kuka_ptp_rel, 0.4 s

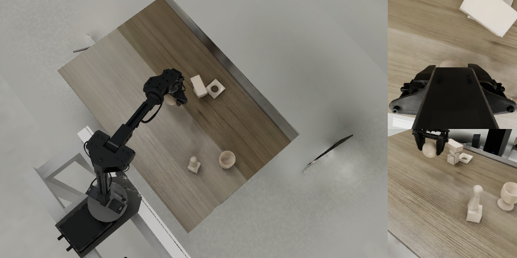R joints 18 15 7 1 68 4, 329 109 79, 0 1 -100, 24 -97 -1, 42. Camera 95 -251 1396, 16 18 -97, 75 -66 0

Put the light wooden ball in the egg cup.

PTP_REL {A1 -17.75, A2 -3.23, A3 0.53, A4 -0.42, A5 2.58, A6 1.40}
GRIP(31.5)
